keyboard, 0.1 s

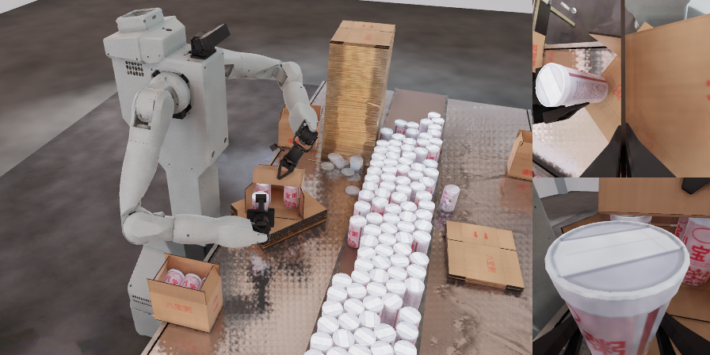R -25 1210 1529, -4 26 97, 100 3 4, 62. L 55 1124 1650, -56 78 -27, 16 43 89, 3. Camera 1353, 0 56 83, 100 0 0

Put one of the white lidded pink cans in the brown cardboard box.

R> a3 w2 q1 x15 L> x3
